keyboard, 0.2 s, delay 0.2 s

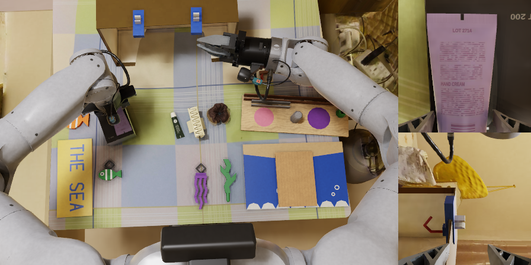R 7 854 399, -98 -1 19, 1 -100 1, 24. L -230 1050 300, 0 100 -1, -93 0 -37, 37. Camera 1116, 0 98 22, 100 0 0

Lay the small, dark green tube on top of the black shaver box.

L> a1 r31 s1 x1
